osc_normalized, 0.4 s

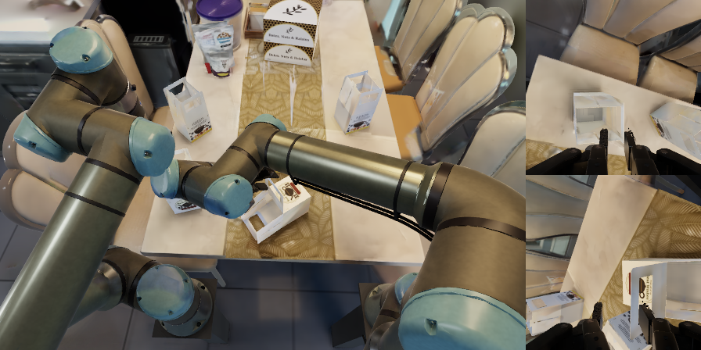R 279 60 243, 41 -61 -68, -38 57 -73, 41. L 323 361 361, 26 8 -96, 93 26 27, 19. Camera -146 49 942, 53 3 -85, 3 -100 -2

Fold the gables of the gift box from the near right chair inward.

[0.031, -0.046, -0.129, 0.000, 0.000, 0.000, 0.09, 0.000, 0.000, 0.000, 0.000, 0.000, 0.000, 0.54]
